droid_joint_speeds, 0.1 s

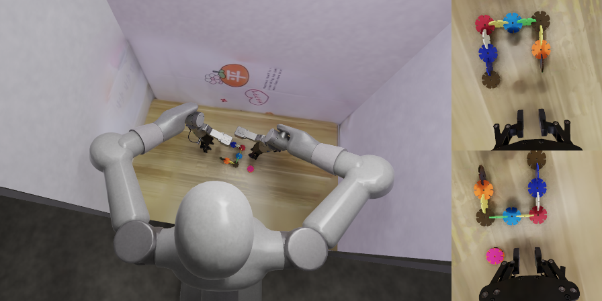R joints 92 42 -124 -96 70 36 16, 419 -129 75, 12 30 -95, 94 -35 1, 22. L joints -87 22 118 -70 -34 13 -55, 447 72 76, -9 -24 -97, -93 35 0, 22. Camera 18 -10 1261, 32 1 -95, 3 -100 0

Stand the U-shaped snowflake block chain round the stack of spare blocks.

[0.00, 0.11, 0.02, -0.32, 0.07, 0.11, -0.21, 0.69, 0.08, -0.24, -0.04, 0.58, -0.02, -0.26, -0.19, 0.68]
